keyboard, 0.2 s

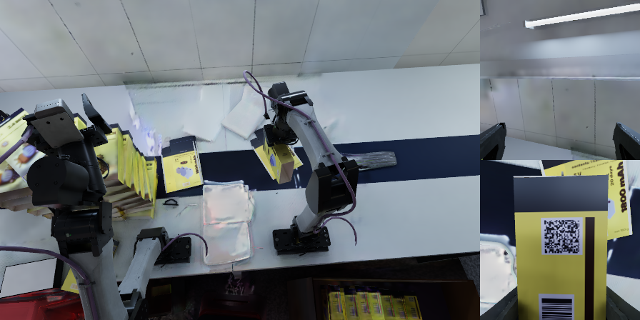R 122 756 459, -6 99 11, 97 3 24, 44. L -350 386 320, -39 -23 89, 91 6 41, 77. Camera 968, -1 89 46, 100 1 0

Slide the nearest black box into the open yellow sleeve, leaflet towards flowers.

R> r1 w1 e1 x11 L> a5 s6 q1 l1
